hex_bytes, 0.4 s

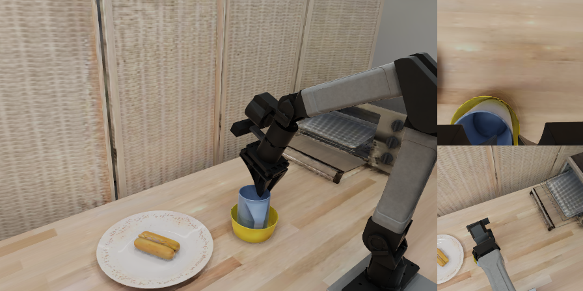R 134 457 720, -27 91 30, 74 0 67, 27. Camera 557, 2 42 91, 100 -4 0

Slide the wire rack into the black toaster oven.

8A082453178A835862A36
